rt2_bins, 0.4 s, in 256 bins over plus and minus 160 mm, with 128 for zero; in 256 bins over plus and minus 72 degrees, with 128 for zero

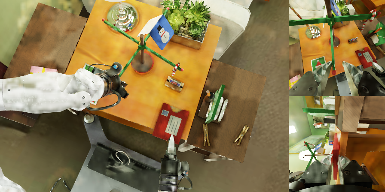R 375 -112 11, 95 31 -4, -4 -1 -100, 12. L 467 143 246, 44 -13 -89, -28 -96 0, 29. Camera 224 -60 1336, 20 9 -98, 39 -92 0

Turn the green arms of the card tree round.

0 128 128 128 128 128 128 255 128 102 128 128 128 137 188
